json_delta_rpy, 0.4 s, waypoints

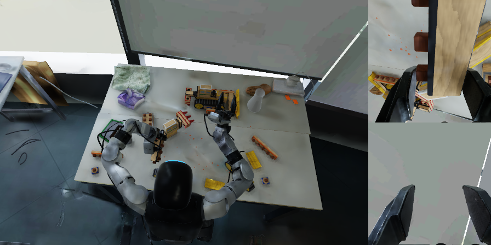R 422 -185 363, 67 -9 73, -52 -76 39, 51. L 328 101 126, 24 -35 -91, 22 93 -30, 43. Camera -153 -39 1107, 51 3 -86, 7 -100 0

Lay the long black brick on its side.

{"right": {"position": {"x": 12.7, "y": -23.6, "z": -20.3}, "rotation": {"roll": 9.2, "pitch": 8.7, "yaw": -0.8}}, "left": {"position": {"x": 34.2, "y": -57.0, "z": 22.2}, "rotation": {"roll": -9.3, "pitch": -4.5, "yaw": 3.9}, "grip": 0.00}}
